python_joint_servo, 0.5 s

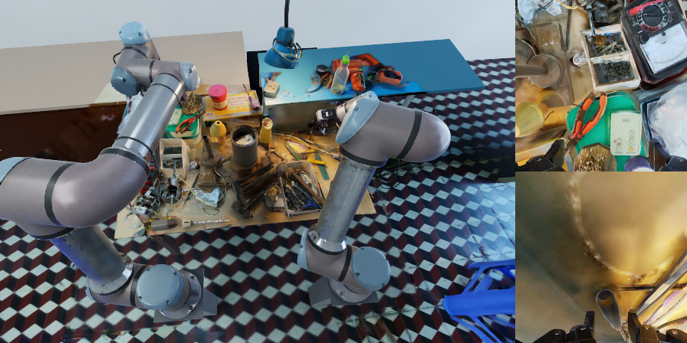R joints 65 -59 104 -130 -49 -97, 655 -268 38, 22 62 -75, -94 34 0, 38. L joints 79 -76 84 -105 -90 4, 637 305 269, 12 -3 -99, 26 97 0, 87. Camera -118 30 1006, 50 -3 -86, -8 -100 -1
right.servo_j([1.131, -1.021, 1.815, -2.277, -0.856, -1.693])
right.gripper.move(0.038)
left.servo_j([1.374, -1.330, 1.467, -1.830, -1.577, 0.078])
left.gripper.move(0.087)

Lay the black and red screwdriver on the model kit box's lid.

right.servo_j([1.150, -0.995, 1.817, -2.322, -0.854, -1.668])
left.gripper.move(0.088)
